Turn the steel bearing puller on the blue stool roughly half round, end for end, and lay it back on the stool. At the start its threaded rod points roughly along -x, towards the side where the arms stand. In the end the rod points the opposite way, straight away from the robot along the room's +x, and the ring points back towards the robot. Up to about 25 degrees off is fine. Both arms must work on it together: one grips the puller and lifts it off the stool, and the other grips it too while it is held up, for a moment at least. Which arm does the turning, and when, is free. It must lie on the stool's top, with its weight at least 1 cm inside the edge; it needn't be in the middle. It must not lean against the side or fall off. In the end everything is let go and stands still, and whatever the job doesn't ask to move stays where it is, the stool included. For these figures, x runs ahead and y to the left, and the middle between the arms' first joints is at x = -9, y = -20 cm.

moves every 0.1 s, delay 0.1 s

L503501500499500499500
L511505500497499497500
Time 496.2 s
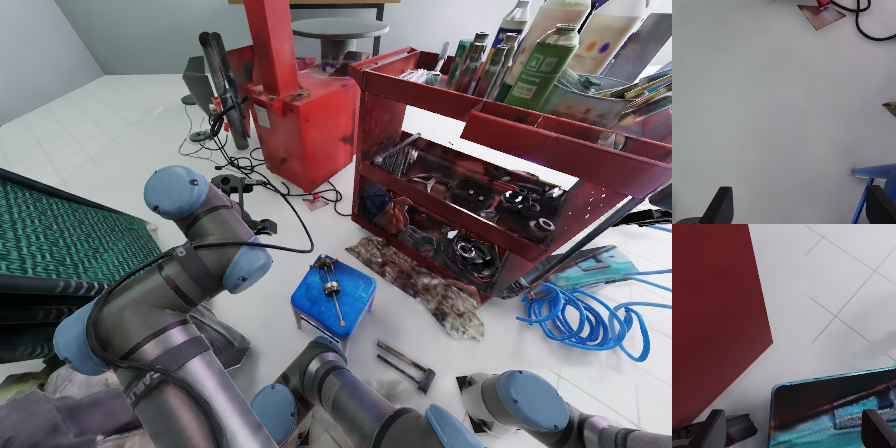C549 R710624360497589545600501504088 L447620346499588548600499505087

L522509501494498495500
L533513500491496493500
L542517498488495492500
L548520495486494492500
L553521492485494494500
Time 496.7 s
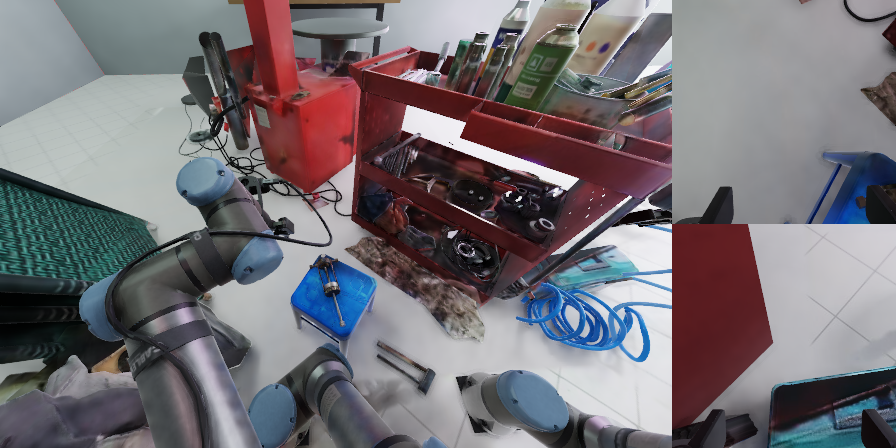C549 R710624360497589545600501504088 L460626346506593537599490510087

L554520488484493496500
L554520484483493499500
L551518481484494501500
L546517480485495504500
L540513481488495505500
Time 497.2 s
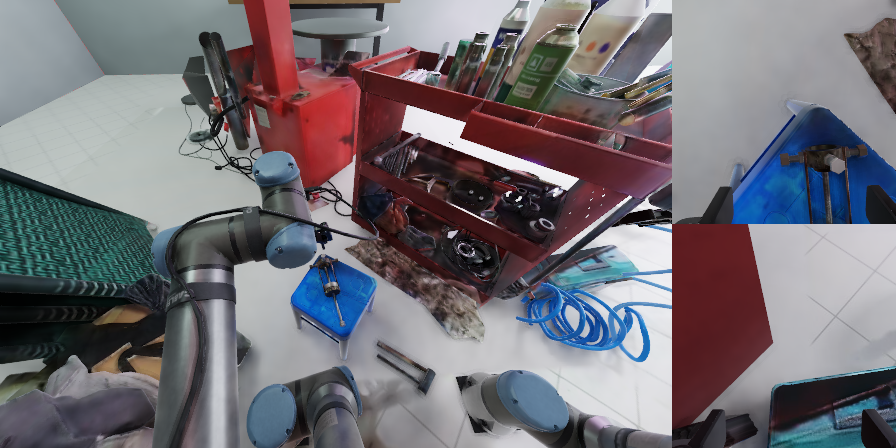C549 R710624360497589545600501504088 L485635340507599512597490523087

L532511483490495506500
L524507486494497504500
L514505491496498503500
L506501496
L502500499
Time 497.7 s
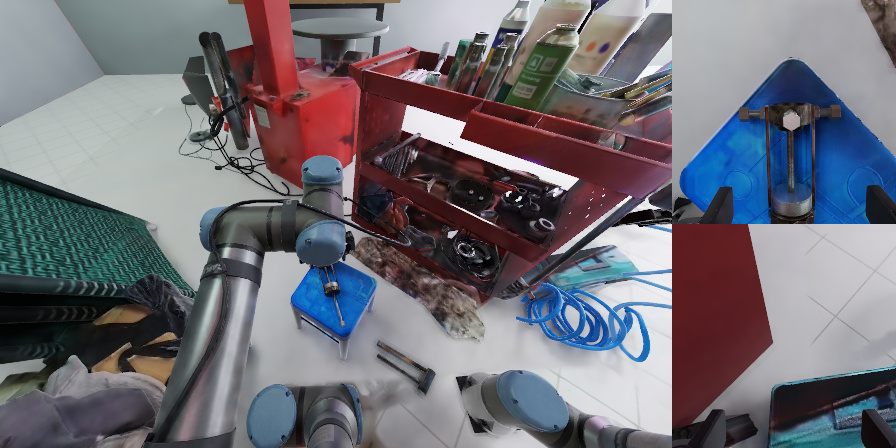C549 R710624360497589545600501504088 L497639334500600500596500529087

hold
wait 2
R496503493499500502500
R485513472497500507500
R467525443494501514500
R447535417492502520500
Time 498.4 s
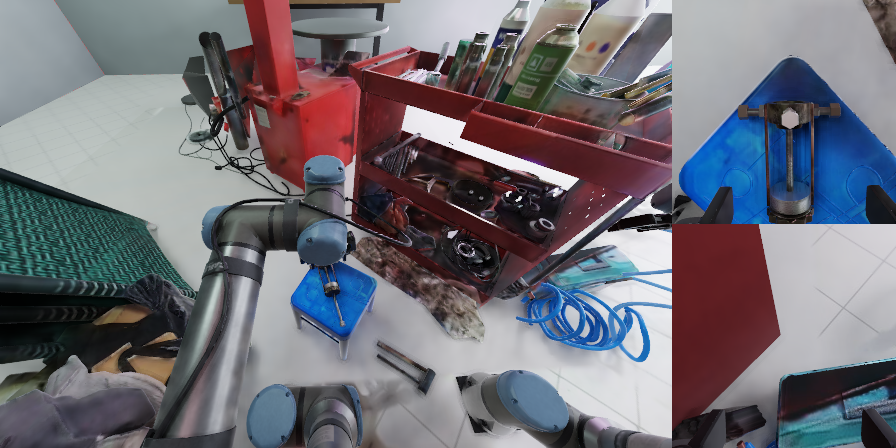C549 R708626357494590544600505504088 L497639334500600500596500530087

R428540403492503526500
R411541398493505531500
R400538403495508534500
R395533414497511535500
R398528430499512533500
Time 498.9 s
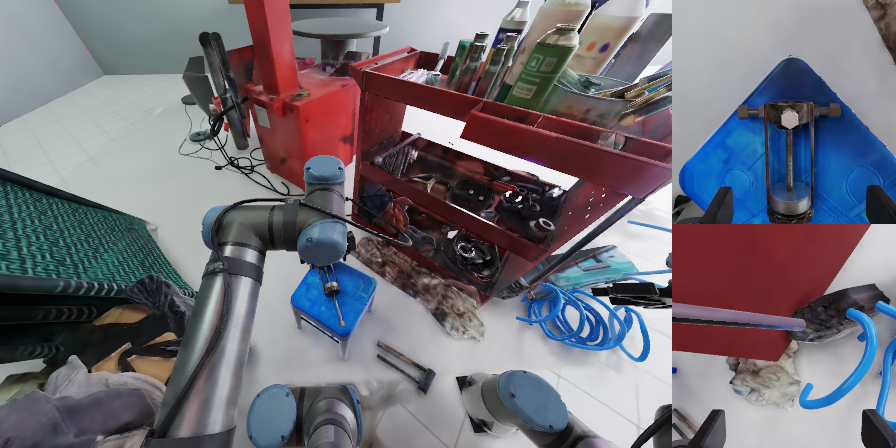C549 R670645310454582534586551493088 L497639334500600500596500530087

R407523447501513530500
R423518464502513526500
R443513478502512520500
R466508488502508512500
R485504495501503505500
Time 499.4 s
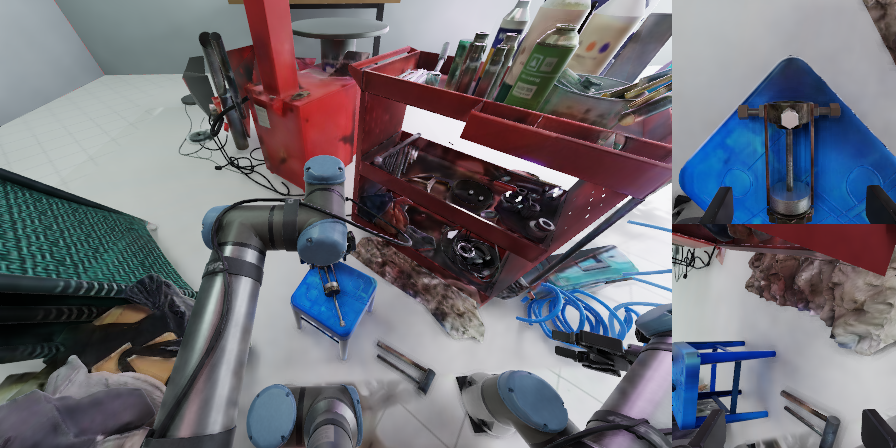C549 R635654289432557546554581479088 L497639334500600500596500530087

R496501499
hold
hold
hold
R497501501501497498485 L499506499500500500485
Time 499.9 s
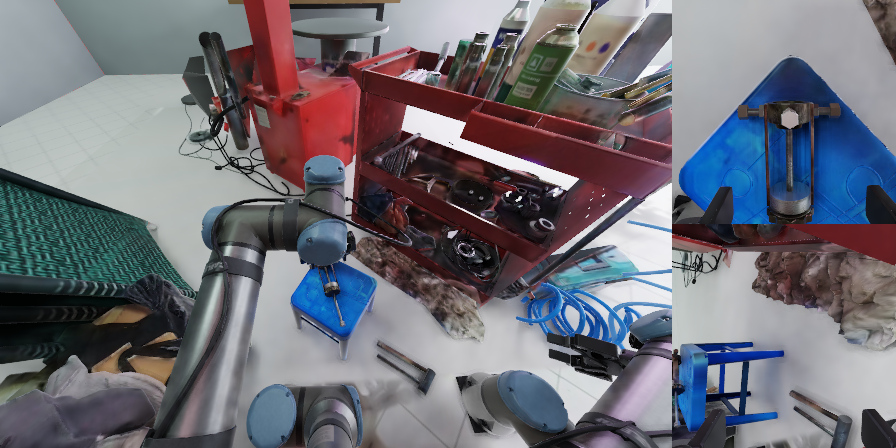C549 R632655288431555547552583479088 L497639334500600500596500530087

R495502503502493495485 L498512498500500500485
R491504504504488492486 L497516497500500500486
R488506504505485491500 L497516497
R486506504506483491500 L498516497
R486506504505482490500 L498516498
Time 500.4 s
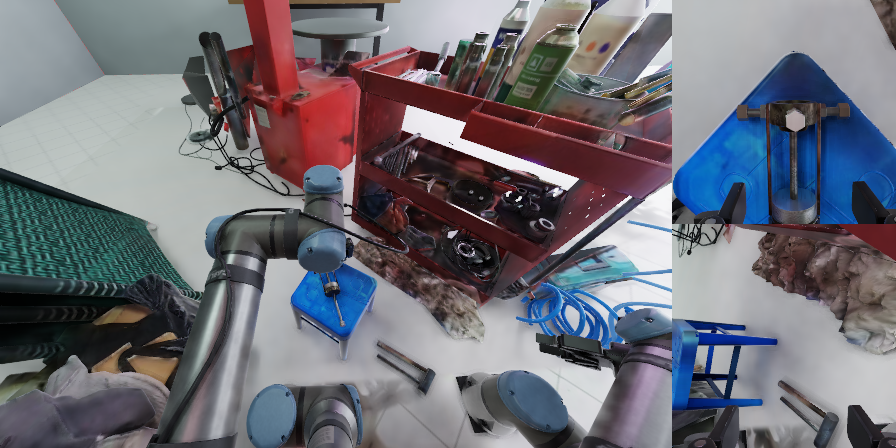C549 R629656289430559541560579490073 L496644333500600500595500530073

R486505504505482491500 L499516499
R486505503505481491500 L499517500
R492503501504488495500 L499511500
R491502501504488494500 L499511499
R490502501504486494500 L499512500
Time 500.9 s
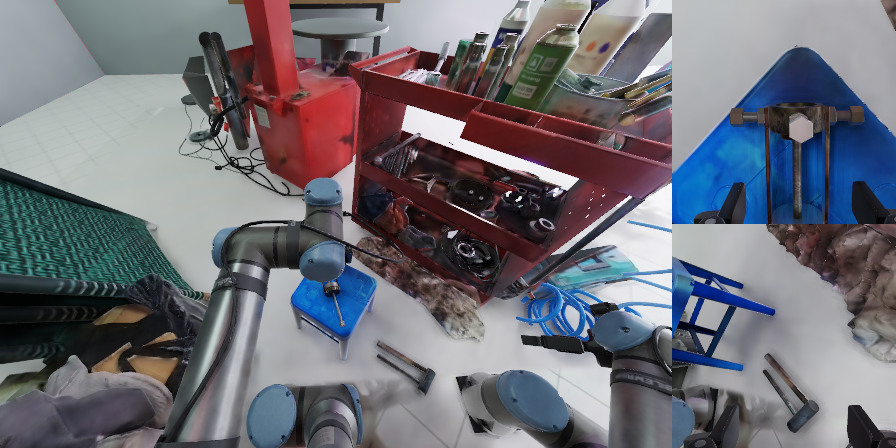C549 R623658290429565526570570516073 L496651332500600500595500530073

R485503501505481492500 L500517500
R486503500505481492500 L500516500
R491502500503488495500 L500511499
R491501500503487495500 L500507500
R489501499504485495500 L500506500
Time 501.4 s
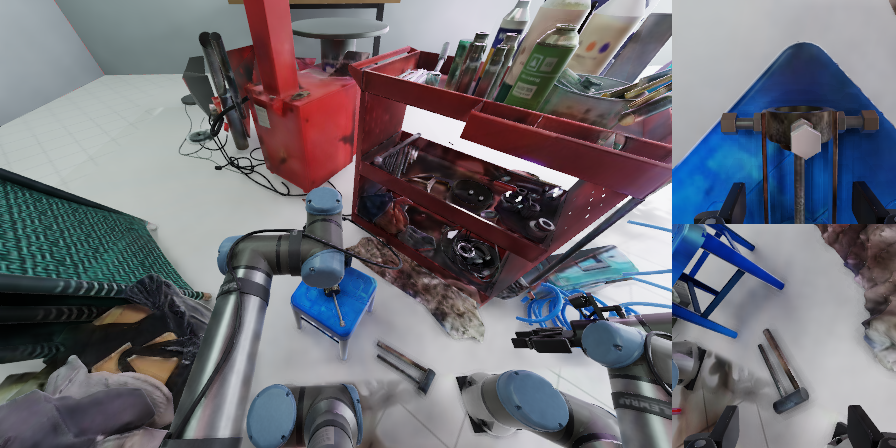C549 R618659291431571513570561537073 L496657332500600500596500530073

R485500498505480493500 L500507500500500500460
R485500498504481493500 L499506499500500500460
R486498498504481492500 L499503500500500500460
R486497498504481493500 L500501500500500500460
R487496497504482493500 L500500500500500500460
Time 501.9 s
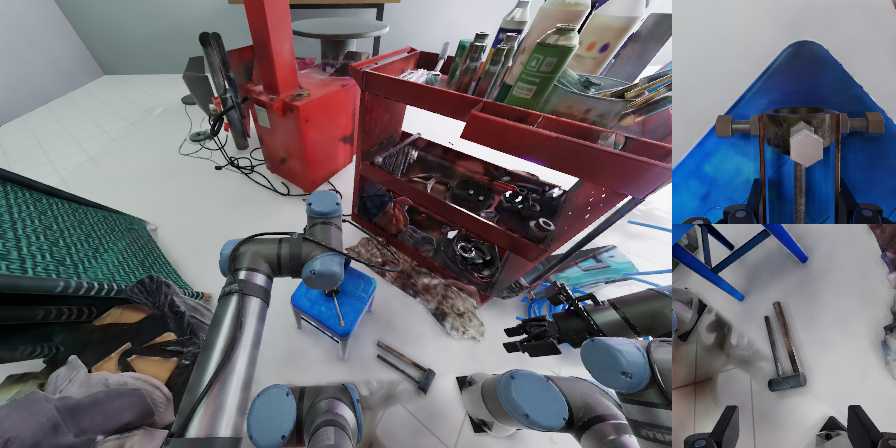C549 R611659290437578498561551561073 L496659332500600500596500530047

R487495497503482493500 L500500500500500500460
R487493497503483492500 L500500500500500500460
R487492497503484493500
R488491497503486493500 L499496502
R489491498503487493500 L498492503
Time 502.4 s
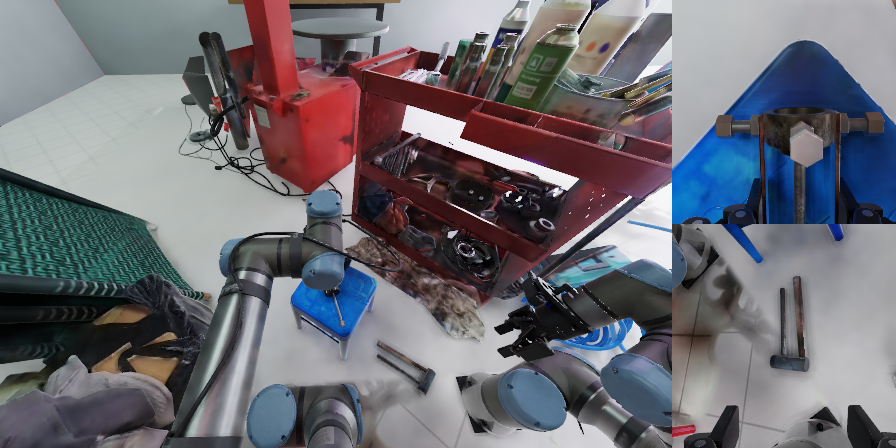C549 R606657288447584487548542577073 L496659332500600500596500530048

R489490499502488493500 L498491504501496500490
R489489499502489493500 L498493503501492500490
R490488499503491493500 L499495503500489500490
R491489499503492493500 L499494503500489500490
R491489500503494494500 L499494503500489500490
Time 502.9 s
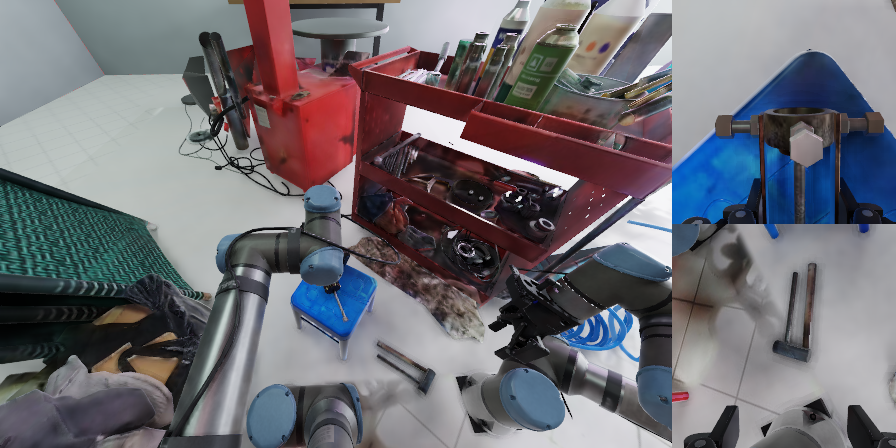C549 R600653287460590481537534586073 L495656333500600500593500537048

R491488501503494494500 L499494502500489500490
R490488501503496494500 L499494502500489500490
R491488501503496495500 L499495502500489500490
R494493501502498497500 L499496502501493500490
R495493501502498498500 L499495503500493500490
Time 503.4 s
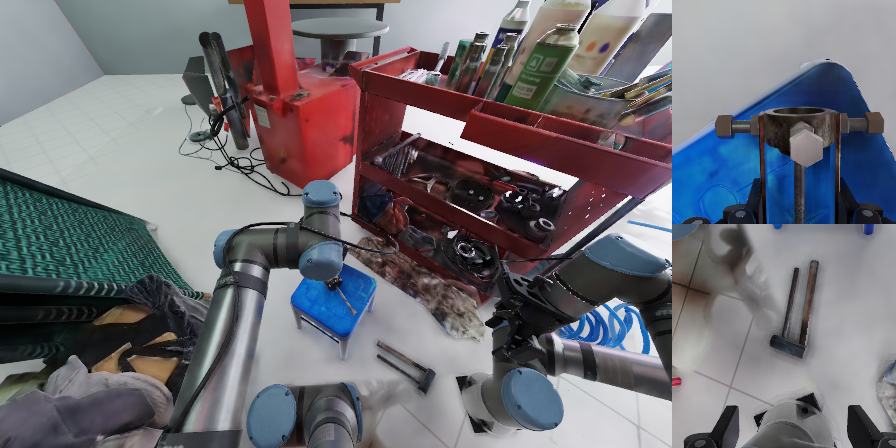C549 R596648287470594483533527591073 L495654334500600500585500553048

R494493501502499497500 L499493503500492500490
R492490501503498497500 L498491504500489500490
R492490501503498497500 L498491504500489500490
R492490501503499497500 L498491504500489500490
R492490501503499497500 L499492504500489500490
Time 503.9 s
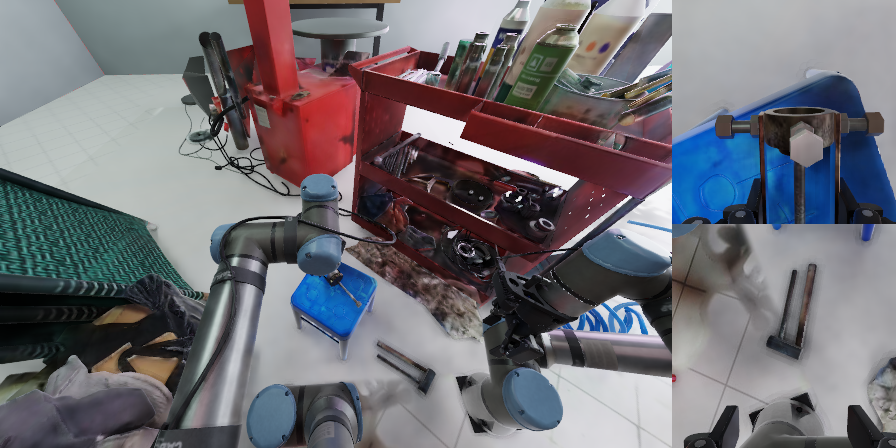C549 R593644287475596486531521593073 L494651336500600500576500565048

R492491502504500497500 L498492504501489500490
R491490501504499498500 L498491504500489500490
R491490501503500498500 L498491504500489500490
R491490501503500499500 L499491504500489500490
R495494501 L499495502501493500490
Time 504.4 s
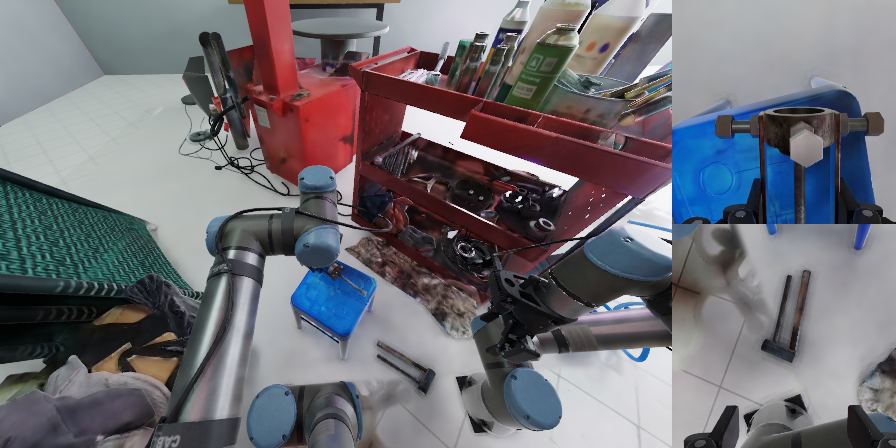C549 R589640288479597491531515594073 L494647337500600500563500578048

R498497500 L499497501500497500490
hold
hold
hold
hold
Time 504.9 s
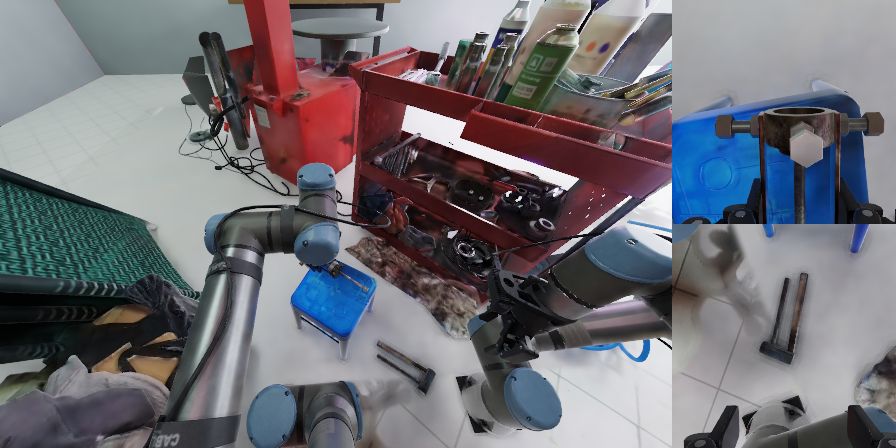C549 R588639288479598493531514594073 L493646338500600500560501580048

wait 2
R497500502
R487499505501501501500
R473498509503502503500
R460497514505503505500
R449497519507504507500
R440496524508505508500
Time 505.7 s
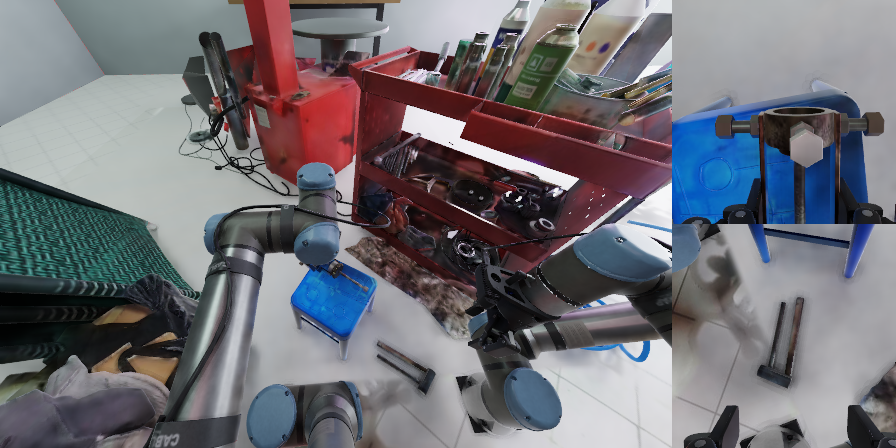C549 R577637291474597498533511594073 L493646338500600500560500580048

R434497527509506509500
R431498530509507510500
R429499533509507511500
R430499535510508511500
R433501536510508511500
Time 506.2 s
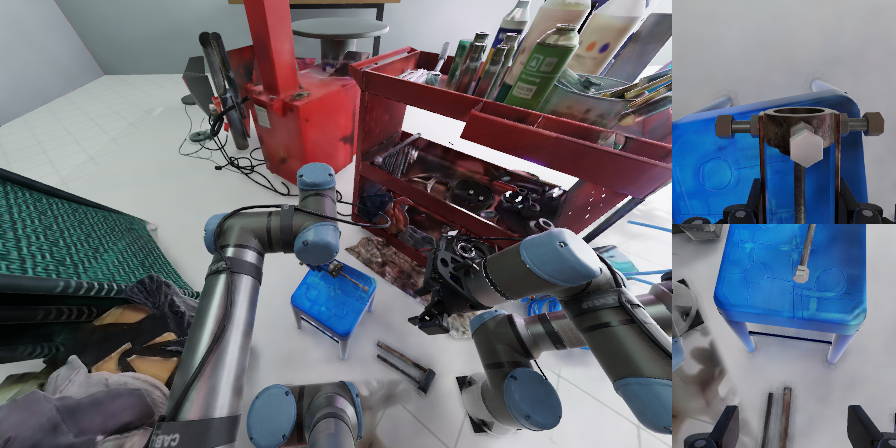C549 R546635304459590514541505591073 L493646338500600500560500580048

R438502535510509511500
R443503535509509511500
R450503533508509510500
R458504530507508509500
R466505526506507508500
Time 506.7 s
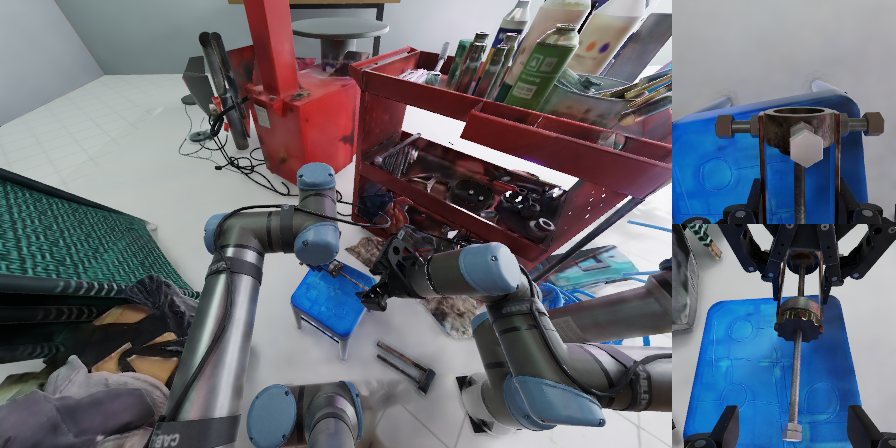C549 R520635318447579531552501586073 L493646338500600500560500580048

R474505522505506507500
R482504517504505505500
R489503510502503502500
R496503504
R499502501
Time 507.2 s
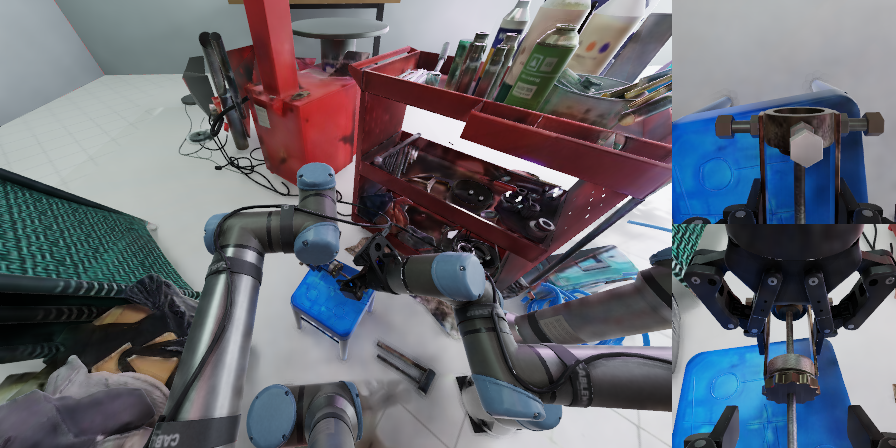C549 R509636326443571542559500581073 L493646338500600500560500580048

hold
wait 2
L505494496
L511487492
L515482489
L514483489
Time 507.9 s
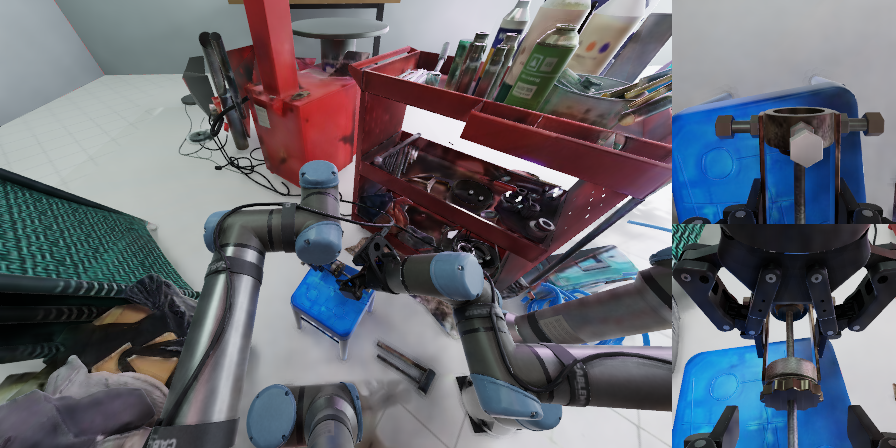C549 R508637327443571542559500580073 L496643336500600500560500580048

L511486490
L509489492
L505494495
L503497498
hold
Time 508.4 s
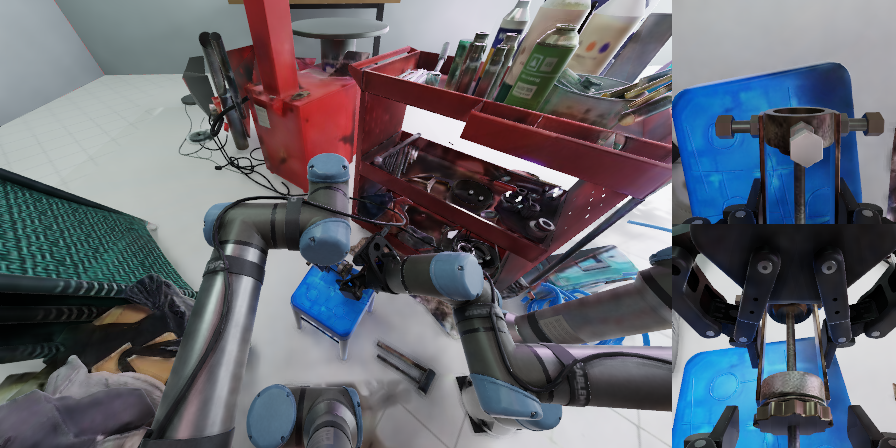C549 R508637327443571542559500580073 L500638333500600500560500580048

hold
hold
hold
R500500500500500500460
R500499500500500500460
R500499500500500500460
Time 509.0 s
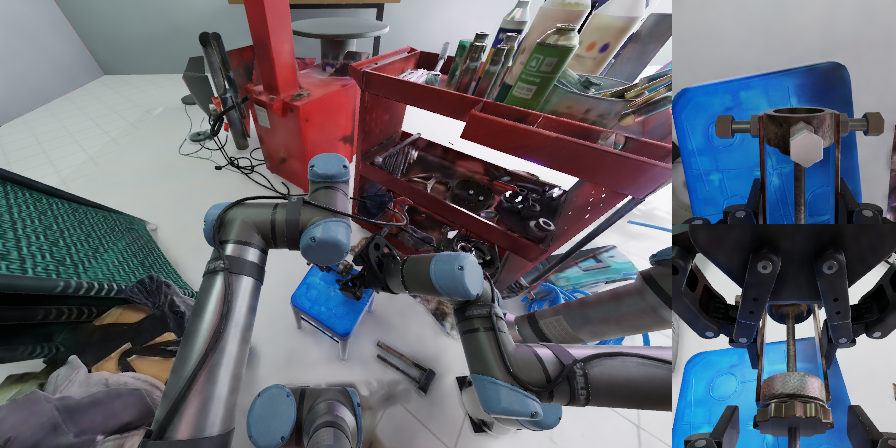C549 R508637327443571542559500580073 L500638333500600500560500580048

R500499500500500500460
R500499500500500501460
R500499500500500501460
R500499500500500501460
hold
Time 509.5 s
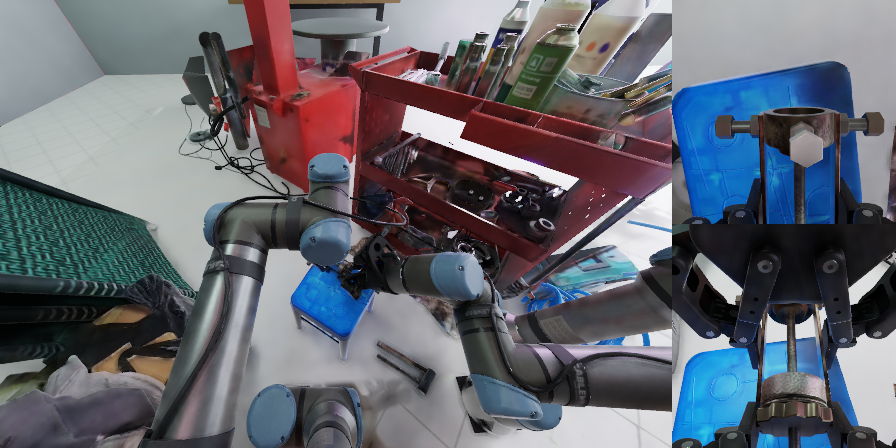C549 R508637327443571542559500581048 L500638333500600500560500580048

hold
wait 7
R500500500500500500526
R500500500500500500526
R500500499500500500526
R501501499500500499520
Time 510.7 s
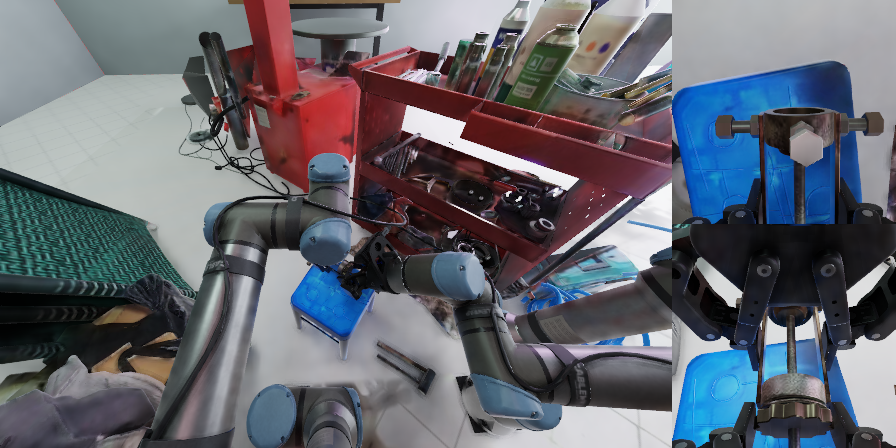C549 R508636327442570542559501580059 L500638333500600500560500580048

R510489492500500499508
R519477485
R529461477
R533457474
R533457474
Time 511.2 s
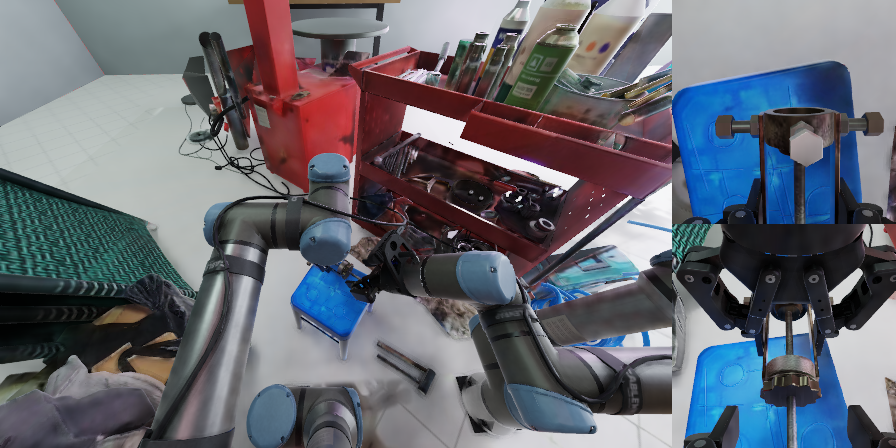C549 R516627321443571542560500580073 L500638333500600500560500580048

R530462476
R517478486
R507491494
hold
hold
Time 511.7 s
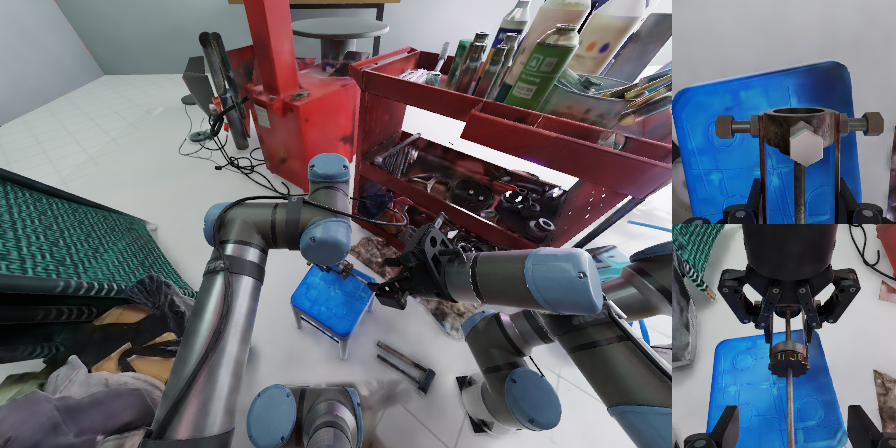C549 R526615314443571542560501580073 L500638333500600500560500580048

hold
L499500500500484499490
L499500500501469500490
L500500500501454500490
L500500500501450500490
L500500500500446500490
L500500500500445500490
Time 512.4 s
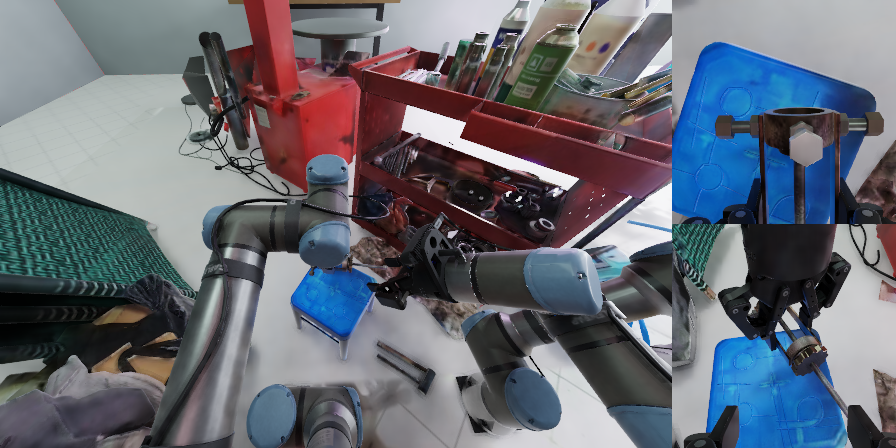C549 R526615314443571542560500580073 L500638333500600500515500599048

L500499500500445500490
L500499500501446500490
L500499499501446500490
L500500500500446500490
L500499500500446500490
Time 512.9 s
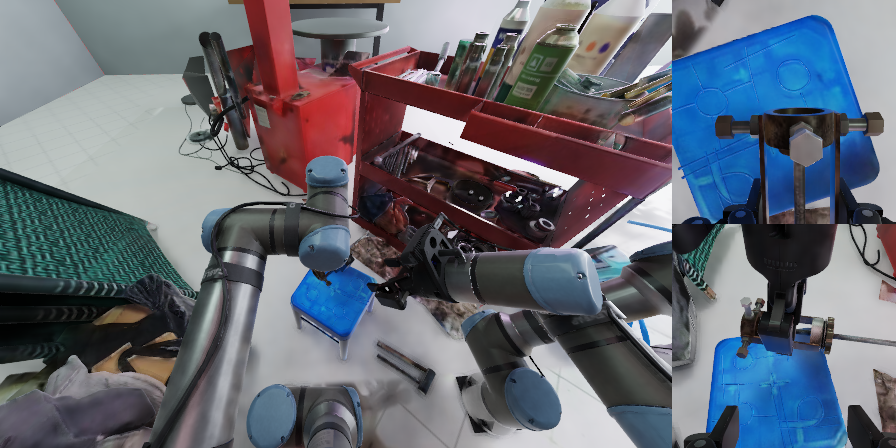C549 R526616314443571542559500580073 L500638333499600500433499574048

L500500500500446500490
L500504500501460500490
L500510500501474500490
L500514500500486500490
L500514500500487500490
